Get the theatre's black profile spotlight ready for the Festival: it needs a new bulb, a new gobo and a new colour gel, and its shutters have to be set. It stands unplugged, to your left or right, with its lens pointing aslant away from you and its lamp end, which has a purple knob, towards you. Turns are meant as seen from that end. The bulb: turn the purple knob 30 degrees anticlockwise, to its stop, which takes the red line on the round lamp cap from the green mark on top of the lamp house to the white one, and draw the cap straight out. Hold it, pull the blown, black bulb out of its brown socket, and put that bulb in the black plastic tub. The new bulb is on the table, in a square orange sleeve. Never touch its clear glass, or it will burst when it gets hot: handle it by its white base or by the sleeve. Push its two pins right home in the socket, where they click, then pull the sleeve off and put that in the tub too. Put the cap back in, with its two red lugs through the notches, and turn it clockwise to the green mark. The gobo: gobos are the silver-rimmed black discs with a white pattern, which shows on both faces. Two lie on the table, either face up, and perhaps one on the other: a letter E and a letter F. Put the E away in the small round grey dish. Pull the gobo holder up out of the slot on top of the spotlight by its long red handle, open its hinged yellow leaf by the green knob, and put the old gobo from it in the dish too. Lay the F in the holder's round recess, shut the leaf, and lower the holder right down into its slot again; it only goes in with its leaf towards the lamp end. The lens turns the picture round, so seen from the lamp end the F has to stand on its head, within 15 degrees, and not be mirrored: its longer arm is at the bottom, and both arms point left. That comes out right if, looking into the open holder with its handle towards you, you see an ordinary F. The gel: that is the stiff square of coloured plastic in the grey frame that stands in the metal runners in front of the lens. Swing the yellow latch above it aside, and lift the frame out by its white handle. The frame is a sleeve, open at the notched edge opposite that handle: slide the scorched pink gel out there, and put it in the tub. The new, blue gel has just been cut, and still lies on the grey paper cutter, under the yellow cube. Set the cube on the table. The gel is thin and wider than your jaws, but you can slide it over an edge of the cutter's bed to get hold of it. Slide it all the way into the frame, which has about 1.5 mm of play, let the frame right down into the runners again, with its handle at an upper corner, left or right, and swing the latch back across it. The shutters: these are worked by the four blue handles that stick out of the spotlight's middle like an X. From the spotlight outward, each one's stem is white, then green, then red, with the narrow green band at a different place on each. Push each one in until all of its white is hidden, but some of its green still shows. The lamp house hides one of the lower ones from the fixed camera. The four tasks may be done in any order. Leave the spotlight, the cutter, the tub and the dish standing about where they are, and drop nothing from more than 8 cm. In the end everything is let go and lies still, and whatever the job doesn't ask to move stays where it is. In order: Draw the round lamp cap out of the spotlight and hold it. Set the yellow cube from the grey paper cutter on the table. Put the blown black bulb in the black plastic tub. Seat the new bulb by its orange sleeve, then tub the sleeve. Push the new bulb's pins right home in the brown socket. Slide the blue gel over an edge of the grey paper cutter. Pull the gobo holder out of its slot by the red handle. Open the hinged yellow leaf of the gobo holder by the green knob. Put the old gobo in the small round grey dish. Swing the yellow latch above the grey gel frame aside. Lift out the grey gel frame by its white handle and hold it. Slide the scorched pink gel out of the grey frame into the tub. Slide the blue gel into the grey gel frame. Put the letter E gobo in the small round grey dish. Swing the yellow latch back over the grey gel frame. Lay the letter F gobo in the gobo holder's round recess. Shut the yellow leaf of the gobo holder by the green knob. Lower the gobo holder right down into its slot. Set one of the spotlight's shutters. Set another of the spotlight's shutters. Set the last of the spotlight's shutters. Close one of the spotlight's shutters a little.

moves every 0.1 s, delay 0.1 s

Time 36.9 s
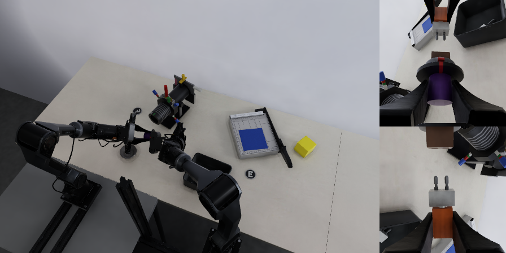C554 R495742408510578562517438576021 L463744417586547519483562424028

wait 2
R494501503501499503490
R489503505501497505490
R483504507502496507490
R480506508502496507490
